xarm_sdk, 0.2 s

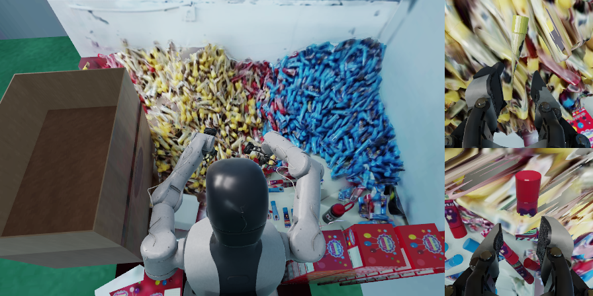R 541 -232 85, 5 9 -99, 82 -57 -1, 41. L 580 68 165, 29 -11 -95, -34 -94 0, 30. Camera -146 34 1410, 52 -2 -85, -7 -100 -1
right.set_servo_cartesian([541.0, -231.9, 84.7, -179.5, -6.1, 55.4])
right.set_gripper_position(290)
left.set_servo_cartesian([580.3, 67.7, 164.7, 179.9, -17.7, -20.0])
left.set_gripper_position(209)

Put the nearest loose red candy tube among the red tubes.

right.set_servo_cartesian([531.6, -241.1, 128.2, -179.8, -5.9, 54.9])
right.set_gripper_position(293)
left.set_servo_cartesian([580.4, 67.7, 164.7, 180.0, -17.7, -20.0])
left.set_gripper_position(213)
